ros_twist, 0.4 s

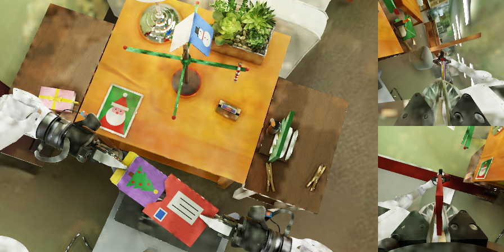R 233 -94 292, -1 100 9, 26 9 -96, 12. L 274 146 319, -7 -99 -9, -25 -8 97, 2. Camera 224 -60 1336, 20 9 -98, 39 -92 0

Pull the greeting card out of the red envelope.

right_twist: {linear: {x: -0.006, y: -0.025, z: -0.003}, angular: {x: 0.00, y: 0.00, z: 0.00}}
right_gripper: {position: 0.000}
left_twist: {linear: {x: 0.004, y: 0.023, z: 0.003}, angular: {x: 0.00, y: 0.00, z: 0.00}}
left_gripper: {position: 0.000}
